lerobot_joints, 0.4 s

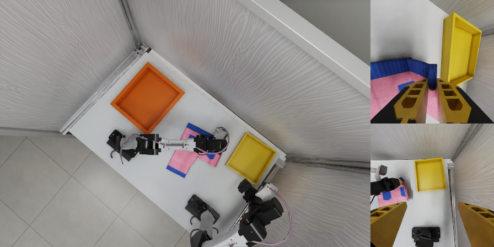R joints -14 76 98 -83 -5 -11, 274 -358 319, 50 -2 -86, -2 -100 1, 94. L joints -52 131 107 -30 3 -65, 355 -154 82, 33 -49 -81, 11 -83 55, 11. Camera 235 24 1254, 8 6 -100, 63 -78 0
{"right_j1.pos": -13.5, "right_j2.pos": 76.0, "right_j3.pos": 98.1, "right_j4.pos": -82.7, "right_j5.pos": -5.4, "right_j6.pos": -10.9, "right_grip.pos": 100, "left_j1.pos": -51.8, "left_j2.pos": 131.0, "left_j3.pos": 106.7, "left_j4.pos": -29.6, "left_j5.pos": 2.8, "left_j6.pos": -65.0, "left_grip.pos": 12}

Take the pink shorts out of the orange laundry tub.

{"right_j1.pos": -13.5, "right_j2.pos": 76.0, "right_j3.pos": 98.1, "right_j4.pos": -82.7, "right_j5.pos": -5.4, "right_j6.pos": -10.9, "right_grip.pos": 100, "left_j1.pos": -50.2, "left_j2.pos": 139.2, "left_j3.pos": 116.7, "left_j4.pos": -35.8, "left_j5.pos": 8.1, "left_j6.pos": -63.2, "left_grip.pos": 0}
